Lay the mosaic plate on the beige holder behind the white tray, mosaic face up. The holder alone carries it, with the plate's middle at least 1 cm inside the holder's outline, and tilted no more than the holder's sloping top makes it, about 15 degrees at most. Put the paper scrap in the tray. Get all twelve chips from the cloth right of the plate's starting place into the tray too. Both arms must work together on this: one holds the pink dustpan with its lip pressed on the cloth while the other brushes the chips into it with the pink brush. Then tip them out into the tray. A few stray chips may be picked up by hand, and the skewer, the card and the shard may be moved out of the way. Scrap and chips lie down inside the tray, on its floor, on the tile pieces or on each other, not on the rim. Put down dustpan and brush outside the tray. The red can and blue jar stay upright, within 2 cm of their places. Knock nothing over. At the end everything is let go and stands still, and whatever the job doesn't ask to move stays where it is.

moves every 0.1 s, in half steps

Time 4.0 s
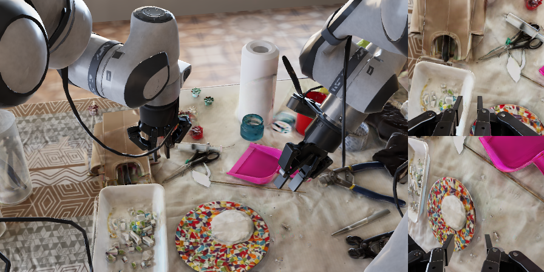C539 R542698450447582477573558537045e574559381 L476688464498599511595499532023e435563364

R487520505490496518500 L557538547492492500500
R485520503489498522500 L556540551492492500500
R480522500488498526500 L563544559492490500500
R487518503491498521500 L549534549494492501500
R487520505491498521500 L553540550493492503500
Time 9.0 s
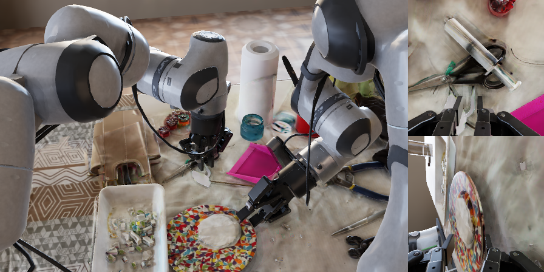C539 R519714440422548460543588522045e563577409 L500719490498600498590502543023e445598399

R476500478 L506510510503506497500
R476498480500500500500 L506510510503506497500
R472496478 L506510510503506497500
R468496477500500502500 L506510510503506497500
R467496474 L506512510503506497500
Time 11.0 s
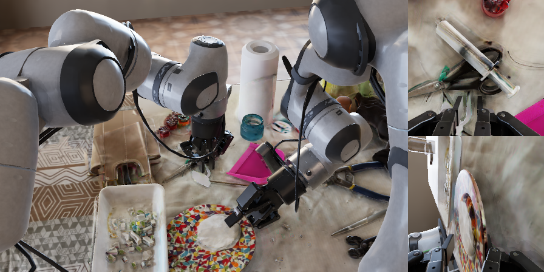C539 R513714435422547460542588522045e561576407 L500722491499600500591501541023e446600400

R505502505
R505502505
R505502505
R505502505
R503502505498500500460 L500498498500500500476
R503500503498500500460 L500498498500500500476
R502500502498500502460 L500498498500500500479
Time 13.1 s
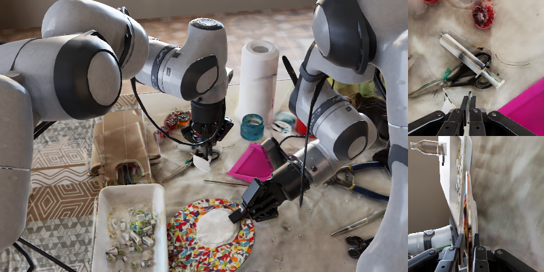C539 R514709436418538457535593516016e563578410 L500711493501600503594498534006e445594397

R533458515487502534484 L447466442493544503494
R531442517486502538484 L440478436493550503494
R529440518488502538490 L438484436495554503494
R523440515490502537490 L440484438498556502494
R518448512493502531490 L441484440500556502494
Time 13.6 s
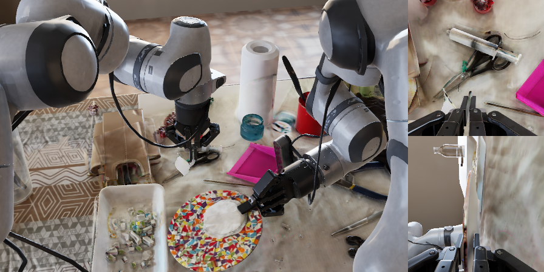C539 R518704438414523455522597507016e567583416 L492709486501600499600499507006e439588394

R514454509494502527490 L443482443502558502494
R511460504497500522490 L442482445503558503494
R511462504498500520490 L442482445503560503494
R510466502500502518490 L440482444503560503494
R510468502501502516490 L440484444503560503494
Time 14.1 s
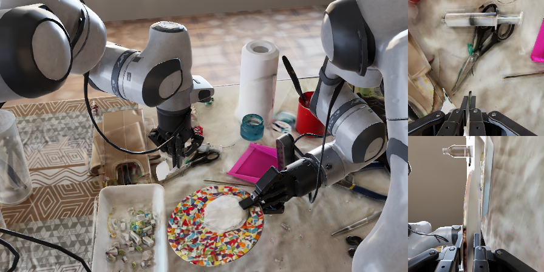C539 R519702439413516454516599504016e569585418 L482708478502600498595497469006e432581389

R510470502501502515490 L443484443505560505494
R510470502501502515490 L443484441505560505494
R510468502501502515490 L448484436505560505494
R510474502499502512490 L449484434505560505494
R508482502500502508490 L450486428505560505494
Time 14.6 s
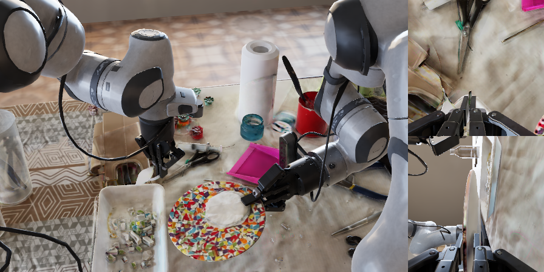C539 R520699439412512455511599504016e570585418 L473708469502600498578497438006e427575383

R504492501 L451486426505560505494
L454488420505560505494
R497500497 L454488418505560505494
R495502497 L458494421505556505494
R497502497 L463498426505550505494
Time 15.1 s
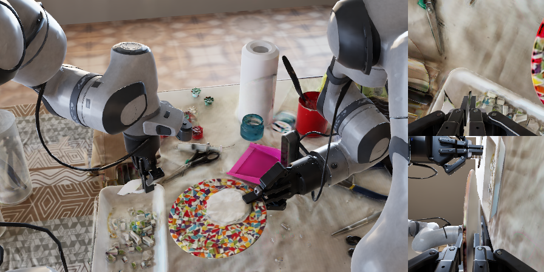C539 R520698439411510455509600505016e571585418 L467708458502600498552497415006e424569375

L473496445505536505494
L480506459505526505494
L486512470503518505494
L490516479503516505494
L490518488503512505494
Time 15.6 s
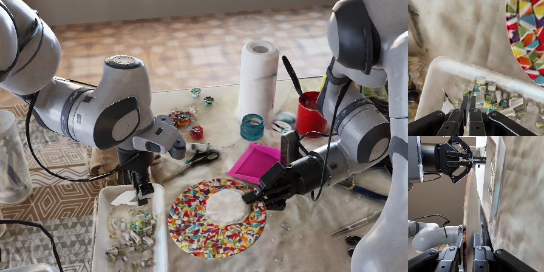C539 R520698439411510455509600505016e571585418 L464711451502600498541497409006e423568373

L493518494503508505494
L497520497503506503494
L500522500503504503494
L504522499
L506522499
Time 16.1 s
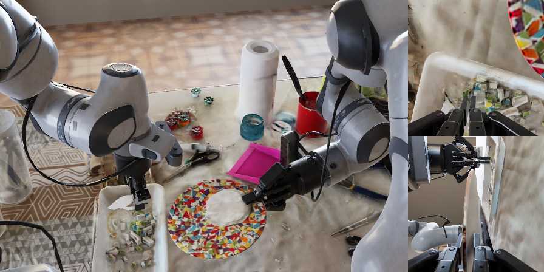C539 R520698439412510455509599505016e571585418 L462715451501600499538498408006e423569374

L506518499
L506512501
L506506501
L508502502
L507500504
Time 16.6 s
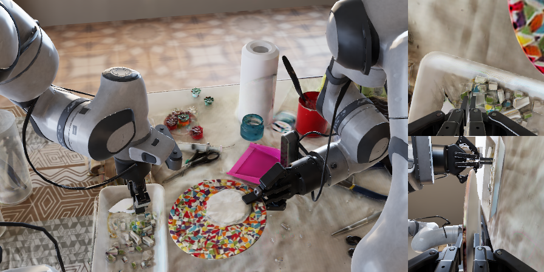C539 R520698439412510455509599505016e571585418 L462716450502600498538498407006e422570375

L507500504
L506500501
L506500501
hold
hold
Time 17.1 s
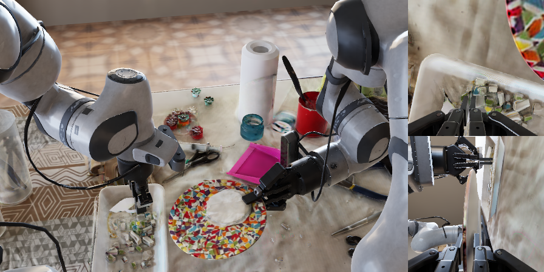C539 R520698439412511455509599505016e571585418 L463716451500600500538500407006e423570375

hold
hold
L500498502500502500524
L500498502500502500524
L500498502500502500523
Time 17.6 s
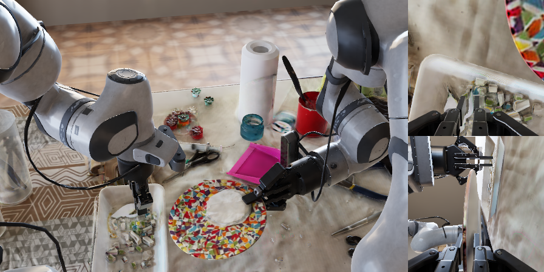C539 R520698439412511455509599505016e571585418 L463717450500600500538500407019e423570376

L500498502500500500514
L500498502500500500506
hold
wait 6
L499472494
L498442489
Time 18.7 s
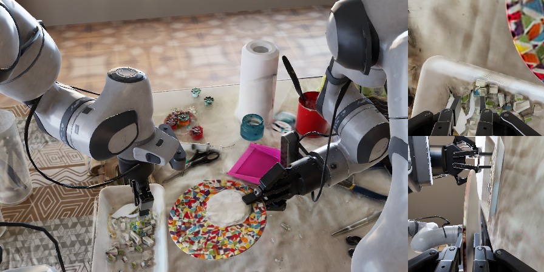C539 R520698439412511455509599505016e571585418 L464716451500600500538500407029e423570375

L496436489
R489494524500512500490 L475422474
R478488546500522500490 L456416458497498503500
R474484554500526500490 L452428449
R471480557500528500490 L434434437499496506500
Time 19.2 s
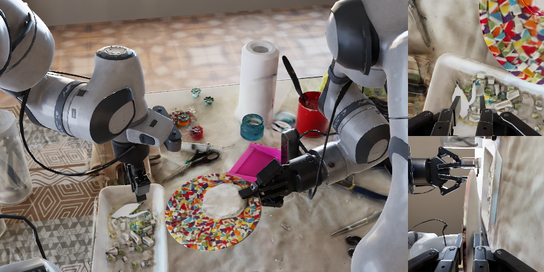C539 R518698444408511462510599504016e571585418 L462704450504600501540499408029e425563365

R472476555500528500490 L423442428498496508500
R469472557500530500490 L415444420498494508500
R474472544502524500490 L428456433498496510500
R474472544502524500490 L426454433500496510500
R471472547500524500490 L427452431500494508500
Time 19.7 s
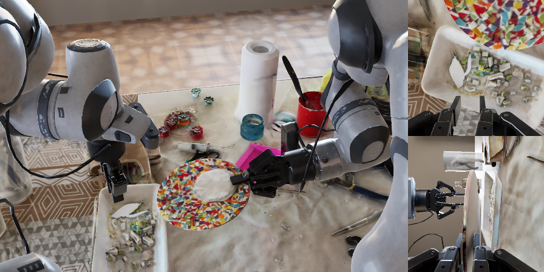C539 R513697453404511476511599502016e571583417 L452696442503600500544499410029e434557350

R465474556500528500490 L421446428501492506500
R472476545500522500490 L431454440501494506500
R468476546502524500490 L431450440501494504500
R465478550502524500490 L436448437502494502500
R457478558500528500490 L433444430502494502500
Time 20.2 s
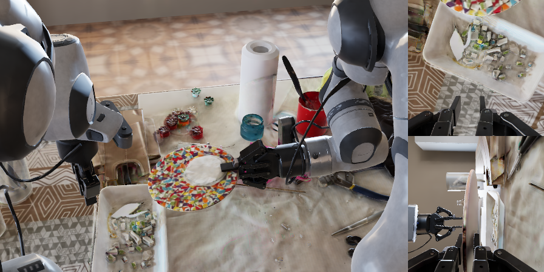C539 R508695462401510490510599501016e570582415 L439690434501600499549499413029e443556337

R466480546500522498490 L449452442
R456480552500524498490 L457454444502496500500
R448482558500526498490 L463458445
R446482562500526498490 L466462448500498498500
R439484567500528498490 L471466453502498498500
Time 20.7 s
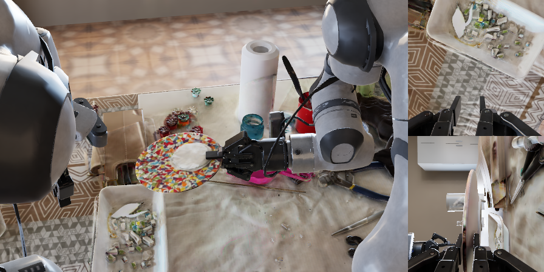C539 R499695472401511504511599498016e567581414 L429683427499600499552500415029e449557326

R434484570500528498490 L478470458
R438486570500528498490 L488474463503498497500
R435486574502528498490 L495478468
R434486580502528498490 L500482471
R436486578502526498490 L503486476
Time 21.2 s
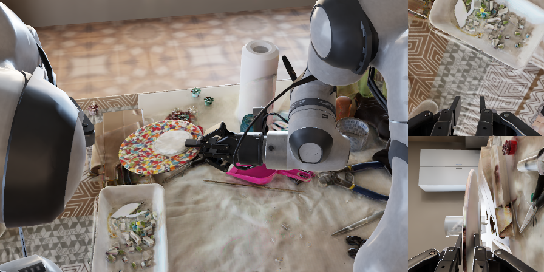C539 R487694483403512521511599496016e562581413 L424680424498600499554501416029e451557321

R436490580502528498490 L507488479501502494500
R433492584500528498490 L510490482501502494500
R436498580500528498490 L512492482501502494500
R431502583503526497490 L514492483501502494500
R428504585503528497490 L514492483501502494500
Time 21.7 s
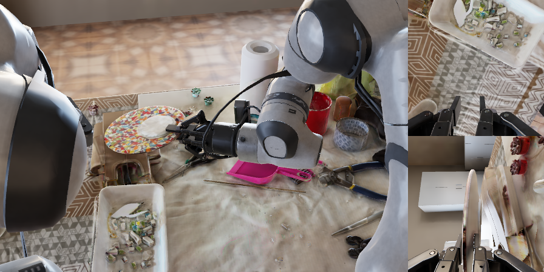C539 R476693495408513537511599493016e557582412 L424680423499600499554500416029e452558320

R433506584503526497490 L509492486
R436508580505524497490 L504494491
R444512572505522495490 L501496494
R451514565505518495490
R459514557506516493490
